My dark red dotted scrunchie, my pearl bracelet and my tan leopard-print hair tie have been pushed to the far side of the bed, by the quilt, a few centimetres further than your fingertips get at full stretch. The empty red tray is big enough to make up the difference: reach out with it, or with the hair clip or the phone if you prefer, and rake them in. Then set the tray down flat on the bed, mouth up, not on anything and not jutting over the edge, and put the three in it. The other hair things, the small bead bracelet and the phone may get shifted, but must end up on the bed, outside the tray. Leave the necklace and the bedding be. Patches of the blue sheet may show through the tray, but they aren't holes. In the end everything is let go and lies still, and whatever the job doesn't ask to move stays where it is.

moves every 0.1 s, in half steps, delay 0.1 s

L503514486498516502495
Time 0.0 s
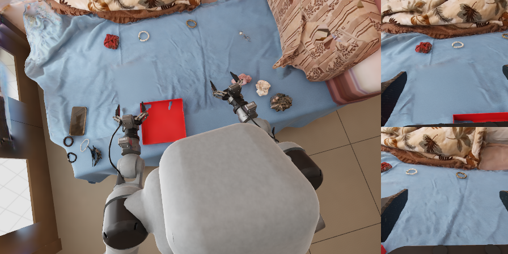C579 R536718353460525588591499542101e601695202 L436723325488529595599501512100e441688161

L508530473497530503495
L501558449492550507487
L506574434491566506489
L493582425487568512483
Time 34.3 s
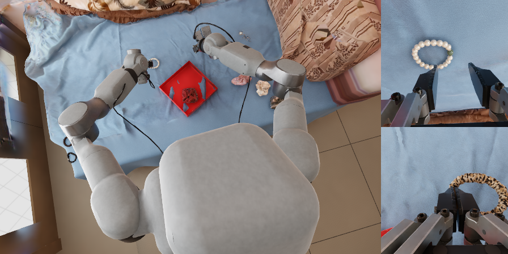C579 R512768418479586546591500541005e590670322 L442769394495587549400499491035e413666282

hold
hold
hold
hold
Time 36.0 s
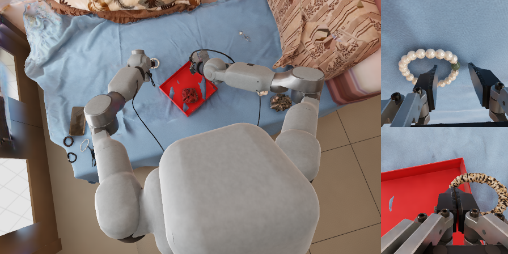C579 R505768386472584546585499553005e605670316 L442784402495587549400499491035e428671290

R487540444500494500496 L497508495500500500465
R494552468 L501508494500500500477
R493558476 L499506494498500500492e501492504
R499550487 L499506494498500500492e501492504
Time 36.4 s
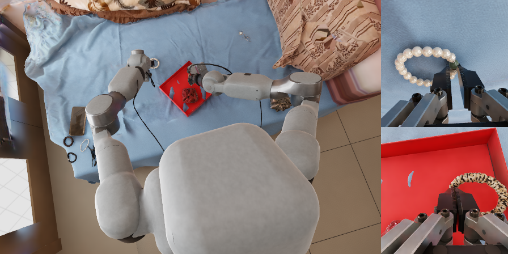C579 R502775376469584546583500556005e605673313 L442784403495586550400499491009e429671290

R500540490 L499506494500502502492
R499520496 L500492492
R499510496 L502480488
L504450489
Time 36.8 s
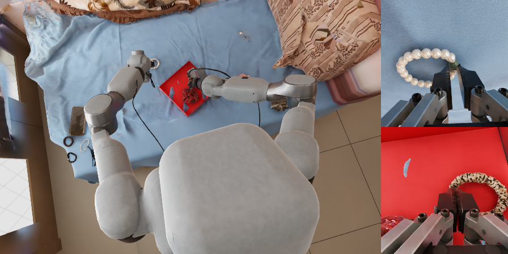C579 R502781375470584545583499556005e603676313 L442784401494587549400498492009e427669289

L508422493
L512426501
R497502497 L514446501
L511474498
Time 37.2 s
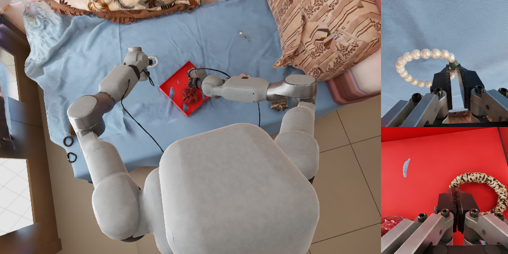C579 R502781375470584545583499556004e603676313 L442773399494587549400498491009e419665287

L504488501e496482507
L502496502e500484508
L499496504
L503496503
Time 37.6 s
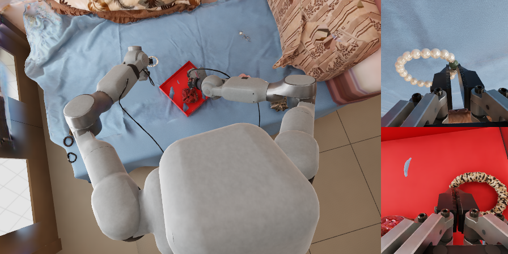C579 R502781374470584545582499557004e603676312 L442771399494587549400498492009e417663287

L501496504
L501496504
hold
hold
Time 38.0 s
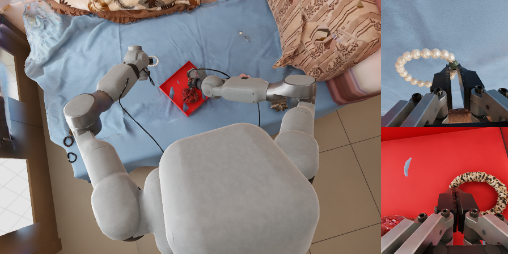C579 R502781374470584545582499557004e603676312 L443770399495587550400499492009e417662287

hold
hold
R500500500500500500521 L516498481
R500500500500500500521 L535498462500502500492
R500482500500500500517 L567498434498508500492
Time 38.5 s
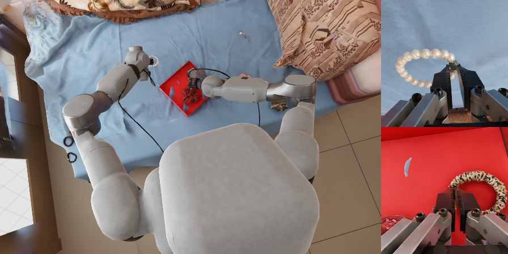C579 R502781374470584545582499557013e603676313 L444770397494586550400498491009e416662286

R500464498500500500505 L586498414498508500492
R504434499 L598496406498510498492
R506416499 L600496405499510496492
R531416500507500506516 L591500409498508498492
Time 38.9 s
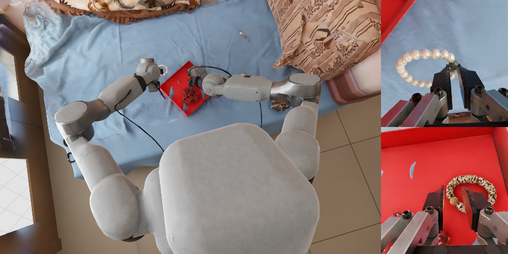C579 R503771374470584545583499556024e609672311 L460768380496586550400498496009e410664281

R555426501510500508516 L588504410498508498492
R595446498514502509536 L568520431498508498492
R607450498518502512528 L546536448
R622460493516504512540 L523552470
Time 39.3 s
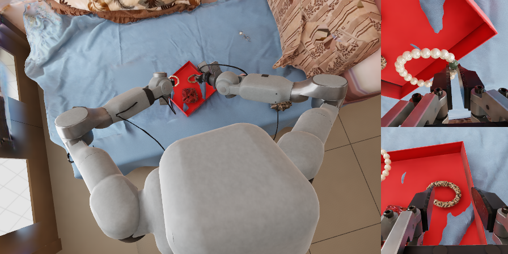C579 R516759375465577553583500555052e622664306 L473770368499587550400499500009e410666279

R620462493516504512530e590450415 L519560479
R593472493512502509532e564462430 L507554487
R569480494509502506519 L500542490
R531486496505500505510 L501522494
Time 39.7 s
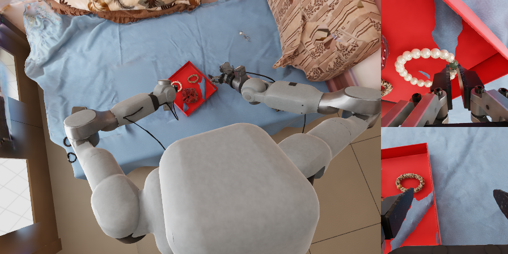C579 R537752375461568562584500554094e637655292 L476780365499587550400499500009e413671278

R513498497 L501508496
hold
hold
hold
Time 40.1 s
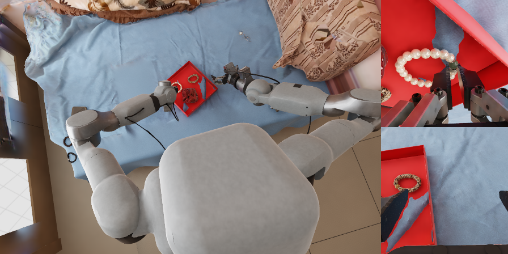C579 R540751375460567563584501554100e640653289 L476782364499587549400499500009e413672278

L500502500500500500516
L500502500500500500516
L500502498500500500513
hold
hold
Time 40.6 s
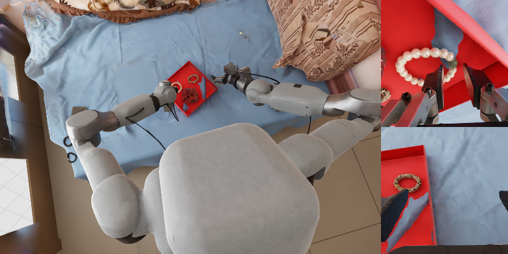C579 R540751375460567563584501554100e640653289 L475782364499587549400499500022e413672278

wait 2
L500480500
L500460498
L497428497
L493408494
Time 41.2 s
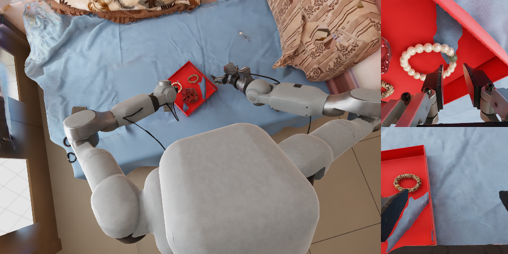C579 R540751375460567563584501554100e640653289 L475776363499587549400498500023e409669276

L463410482506496499528
L435422470508494500528
L404438451508492502540
L397440447510492500538
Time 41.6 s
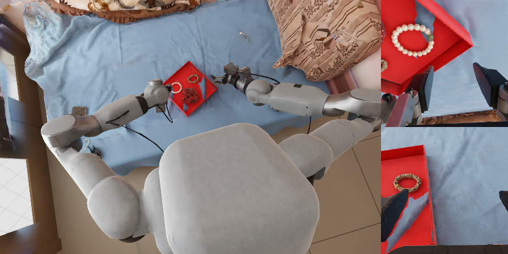C579 R540751375460567563584501554100e640653289 L465762358497585552400498496050e400663270

L412454453508492500540e437474409
L435466462506494499530e457482425
L474480480504498499516
L491492492500500500506
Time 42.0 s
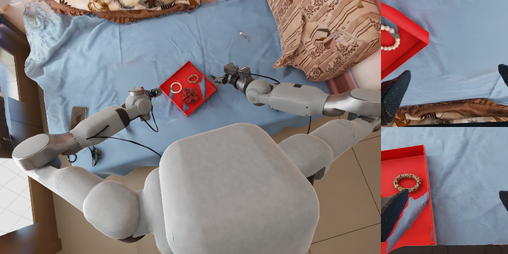C579 R540751375460567563584501554100e640653289 L449754350494582556400498491096e389657255

L506498499
hold
hold
hold
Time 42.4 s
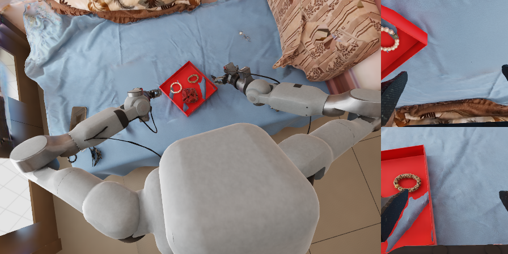C579 R540751375460567563584501554100e640653289 L449753349494583556400498492099e388657254

hold
hold
hold
hold
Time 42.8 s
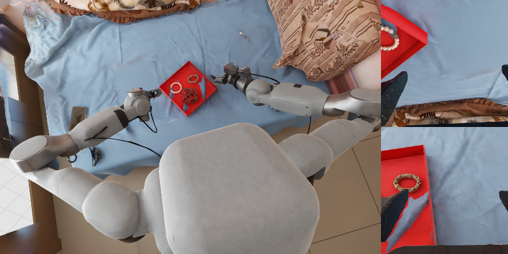C579 R540751375460567563584501554100e640653289 L449753350494583556400498492099e388656254

hold
hold
hold
hold
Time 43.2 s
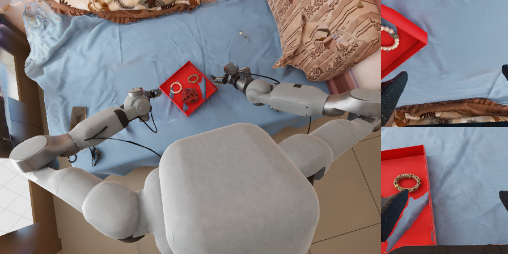C579 R540751375460567563584501554100e640653289 L449753350494583556400498492099e388656254

hold
hold
hold
hold
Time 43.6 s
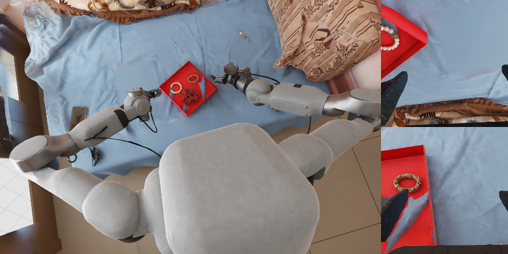C579 R540751375460567563584501554100e640653289 L449753350494583556400498492099e388656254

done
